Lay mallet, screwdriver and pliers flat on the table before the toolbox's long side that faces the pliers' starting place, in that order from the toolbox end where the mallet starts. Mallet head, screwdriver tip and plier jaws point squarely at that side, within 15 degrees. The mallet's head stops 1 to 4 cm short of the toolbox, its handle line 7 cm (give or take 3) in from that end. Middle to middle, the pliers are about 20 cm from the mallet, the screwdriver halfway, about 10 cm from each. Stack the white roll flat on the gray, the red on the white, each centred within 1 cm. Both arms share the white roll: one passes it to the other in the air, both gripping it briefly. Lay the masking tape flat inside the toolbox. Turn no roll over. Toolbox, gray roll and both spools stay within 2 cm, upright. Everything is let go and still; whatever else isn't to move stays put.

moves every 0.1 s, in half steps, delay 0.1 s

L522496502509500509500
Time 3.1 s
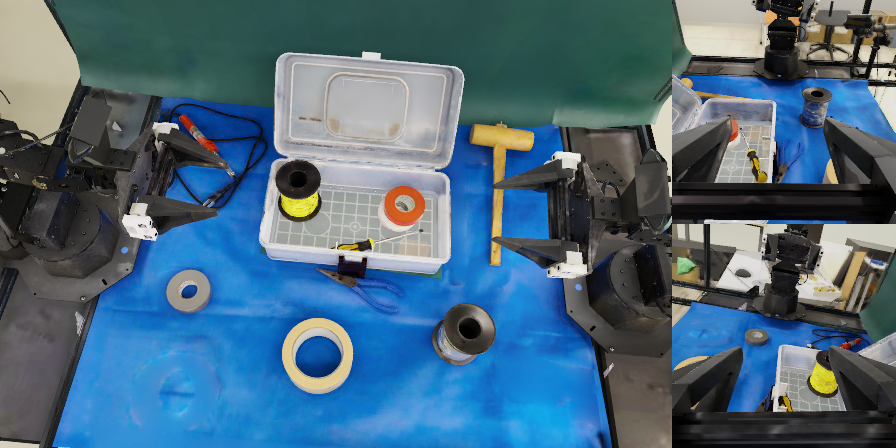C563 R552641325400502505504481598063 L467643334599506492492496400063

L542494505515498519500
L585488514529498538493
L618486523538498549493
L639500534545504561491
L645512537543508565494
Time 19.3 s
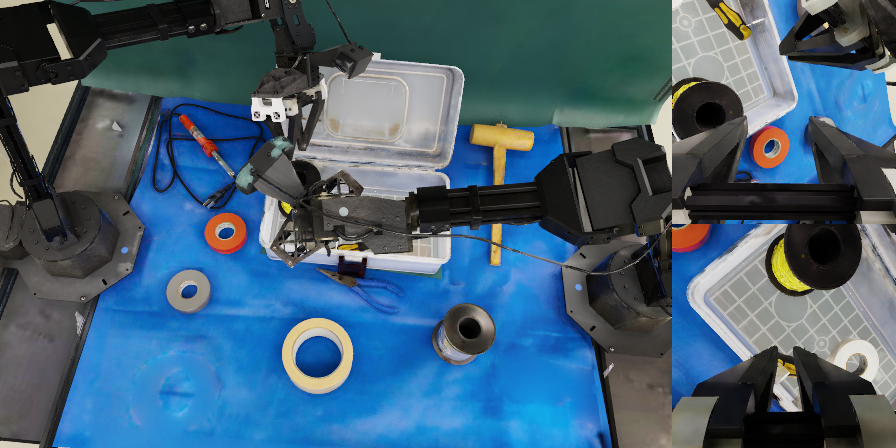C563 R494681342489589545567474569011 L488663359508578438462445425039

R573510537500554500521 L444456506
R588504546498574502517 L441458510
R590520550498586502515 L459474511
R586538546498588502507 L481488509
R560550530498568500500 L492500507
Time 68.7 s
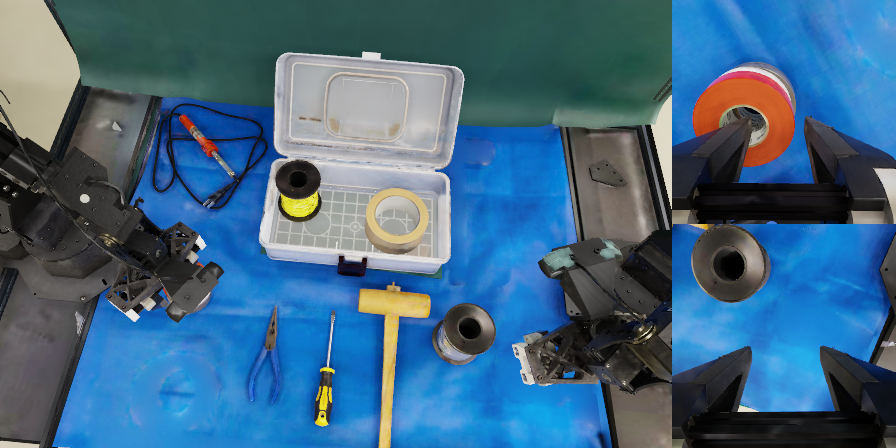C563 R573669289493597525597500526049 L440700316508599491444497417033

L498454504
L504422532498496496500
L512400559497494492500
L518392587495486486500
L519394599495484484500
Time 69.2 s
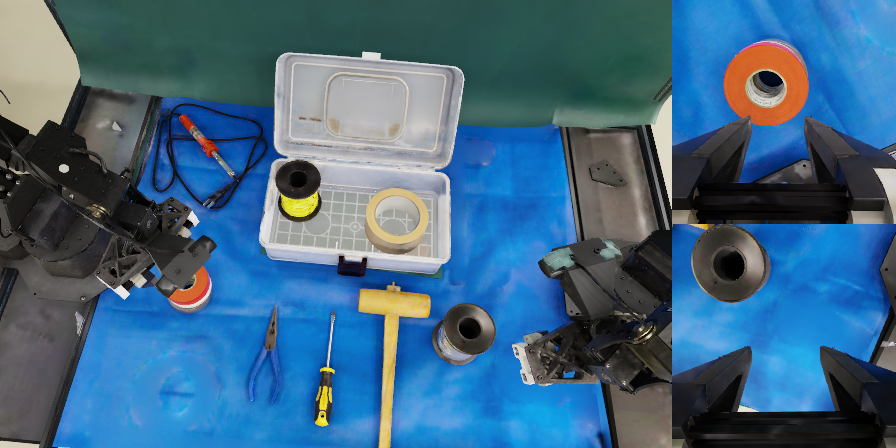C563 R573669289493597525597500526049 L440686325510599491445498417033

L518414583495486486517
L515434563495488490517
L512458531497494492510
L509478513
L508486503
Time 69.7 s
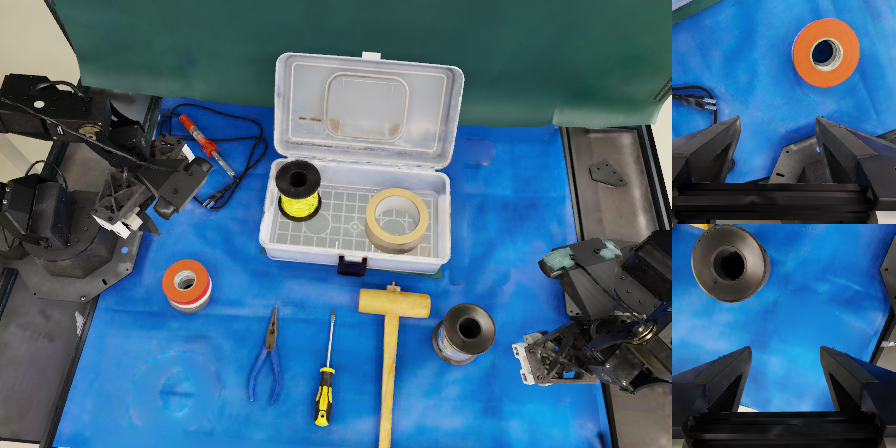C563 R573669289493597525597500526049 L441675338516598490452499412050

L508488499
L508488499
L510488499
L506494502
L504496500
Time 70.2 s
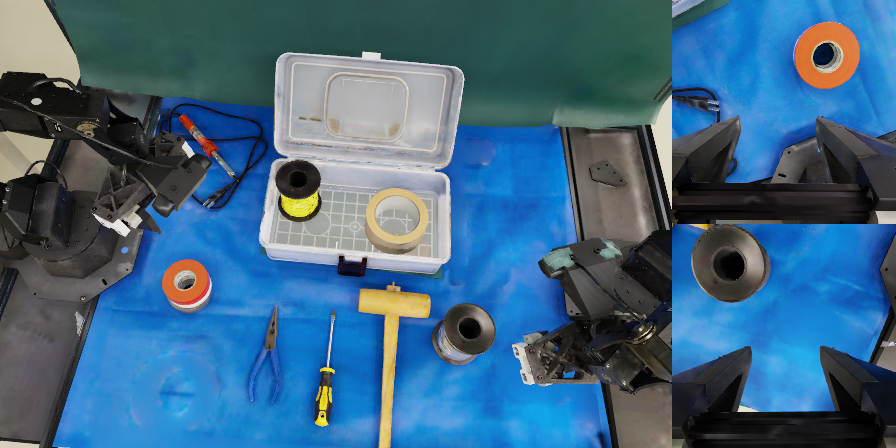C563 R573669289493597525597500526049 L442673338517598490451500413050

hold
hold
hold
hold
hold
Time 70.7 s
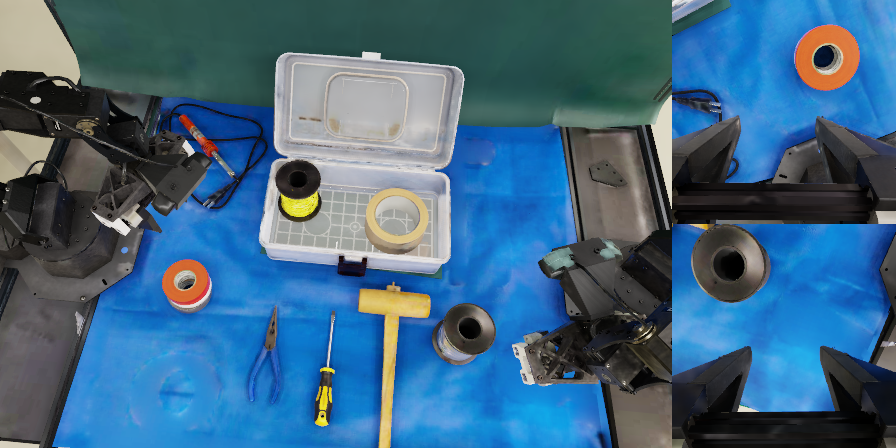C563 R573669289493597525597500526049 L443673338518598490451500413050

hold
hold
hold
hold
hold
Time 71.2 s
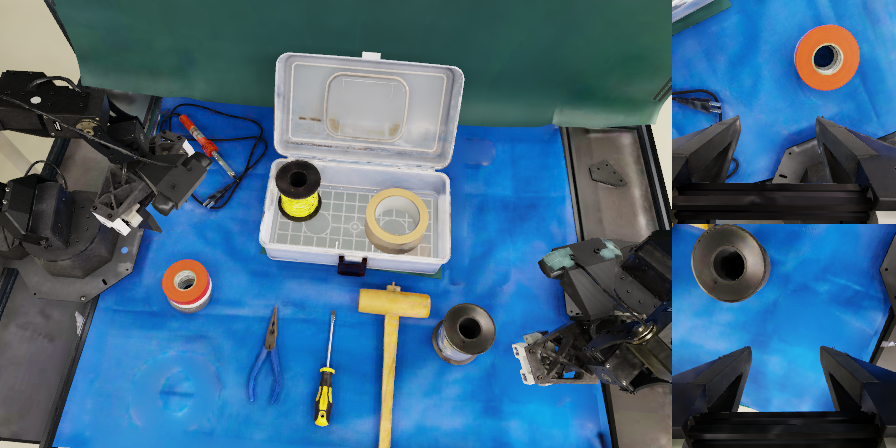C563 R573669289493597525597500526049 L443673338518598490451500413050

hold
hold
hold
hold
hold
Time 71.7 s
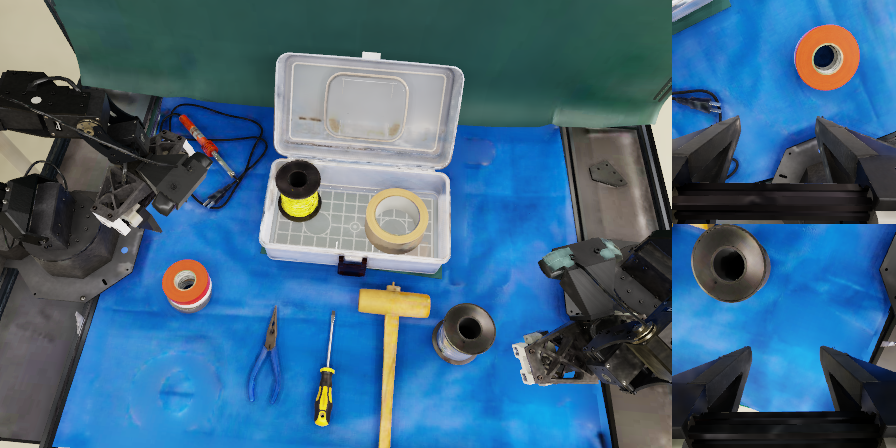C563 R573669289493597525597500526049 L443673338518598490451500413050

done
